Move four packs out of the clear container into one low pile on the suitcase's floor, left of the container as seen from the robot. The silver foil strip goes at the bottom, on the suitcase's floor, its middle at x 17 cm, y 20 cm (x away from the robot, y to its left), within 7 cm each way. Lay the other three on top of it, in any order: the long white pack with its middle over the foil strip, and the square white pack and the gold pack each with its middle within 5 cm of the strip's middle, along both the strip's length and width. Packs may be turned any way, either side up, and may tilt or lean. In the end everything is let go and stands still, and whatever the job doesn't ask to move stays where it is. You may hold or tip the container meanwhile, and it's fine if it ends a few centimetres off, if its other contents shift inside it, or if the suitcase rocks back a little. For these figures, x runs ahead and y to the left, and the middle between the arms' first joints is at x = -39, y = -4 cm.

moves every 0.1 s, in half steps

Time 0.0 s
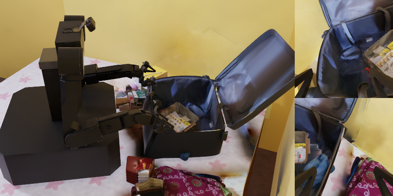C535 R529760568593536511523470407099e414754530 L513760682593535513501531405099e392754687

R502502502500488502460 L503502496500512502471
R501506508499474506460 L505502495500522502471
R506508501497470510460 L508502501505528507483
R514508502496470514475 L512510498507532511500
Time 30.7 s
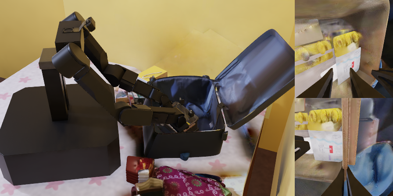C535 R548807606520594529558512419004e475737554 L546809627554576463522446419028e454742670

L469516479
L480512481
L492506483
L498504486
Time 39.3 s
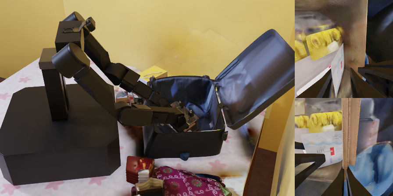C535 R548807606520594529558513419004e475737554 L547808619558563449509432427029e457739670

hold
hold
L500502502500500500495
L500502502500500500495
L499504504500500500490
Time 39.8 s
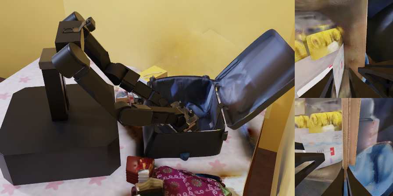C535 R548807606520594529558513419004e475737554 L547808619558563449509432427023e457739670

L499506504500500500490
L499504504500498500490
L497508506502498502492
L499504504500500500493
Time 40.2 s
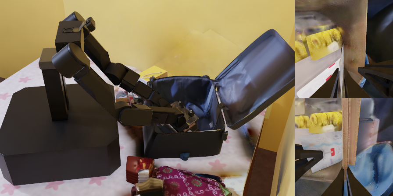C535 R548807606520594529558513419004e475737554 L547808619559563449509432427009e457739670

L499504504500500500495
L497504508
L493502509
L481480518
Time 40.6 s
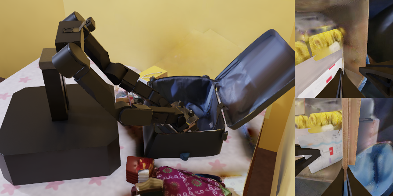C535 R548807606520594529558513419004e475737554 L546808620558564450510433426000e456740672

L469460522
L471442522497502493500e443526559
L477432517495502493500e454516550
L488420514504508503500
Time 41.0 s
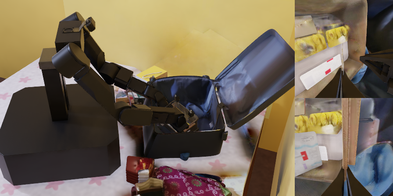C535 R548807606520594529558513419004e475737554 L540802627557566451512435425000e447744681

L497412520513512508500
L505408523517514507500
L514404530519514507500
L518430515510510499500
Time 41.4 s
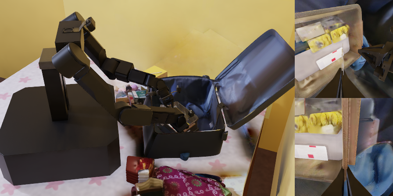C535 R548807606520594529558513419004e475737554 L537790634543579456514446417000e449740689

L517462496501504494500
L502494488
L495502489
L495502489
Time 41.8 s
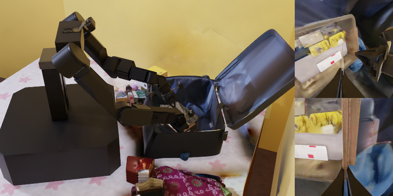C535 R548807606520594529558513419004e475737554 L540785635545578457511447416000e450738691

L496502487
L497500492
L499498494
L501498494
L501498494
L501498494
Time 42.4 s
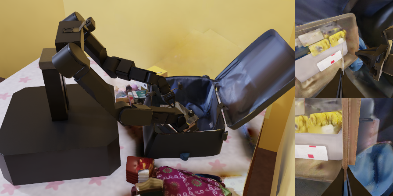C535 R548807606520594529558513419004e475737554 L539785635545578457511447416000e450738690

L501498496
hold
hold
hold
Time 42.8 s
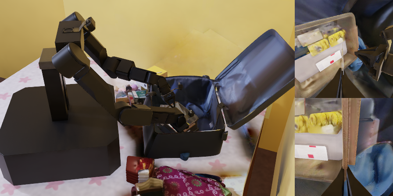C535 R548807606520594529558513419004e474737554 L539785634545578457511447416000e450738690

R500496498500500500532 L501498510502502500500
R498492498500500500532 L499496522504504501500
R495474493500500500524 L499492552508506503500
R492456487500500498506 L496490582511506506500
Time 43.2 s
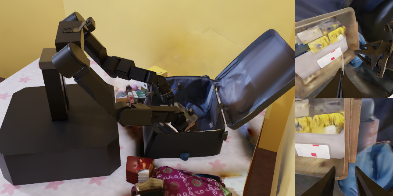C535 R547804606519594528558512420034e474738553 L537785637540580456509449415000e450737692

R494464485 L507488580510500501500
R496468483 L510482574510502501500
R492464487 L501480567508506503500
R492458485 L504478583510506503500
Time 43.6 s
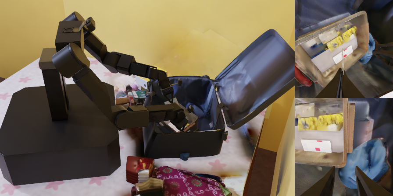C535 R546798604520594528558512420035e470740550 L537784647536583458507453412000e450734699

R496472487 L505484576510502501500
R494470483 L506488572510502501500
R487462476 L498492570511506506500
R490452470 L499492589513506508500
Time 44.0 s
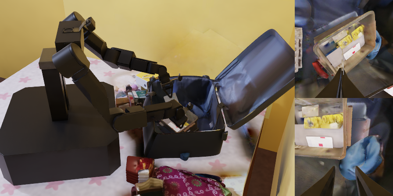C535 R544790600520594528558512420035e468741546 L536781659531587461502459409000e449729707

R497468477 L507492582512500504500e496480530
R497466479 L505504581511498506500e497482524
R487460476 L501512579511504508500
R491450464 L500518597515504510500
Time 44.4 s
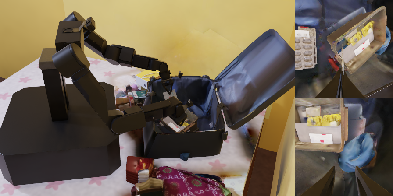C535 R543782596520594528558512420035e466741542 L535782670526590465497464407000e450726711

R496466473 L505510590513496506500
R495466475e499490465 L504530571509496505500
R486462474e500488460 L500554555507500505500
R490454458 L501568563509498507500
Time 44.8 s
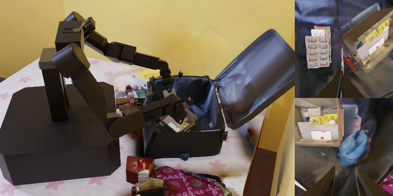C535 R542776592520594529558513419035e465740537 L536787680524592469496469405000e450722713

R495468477 L505572549507498507500
R496488497 L507568535507498507500
R494502501e509486479 L504562527507498507500
R494504501e512482473 L500552526505498505500
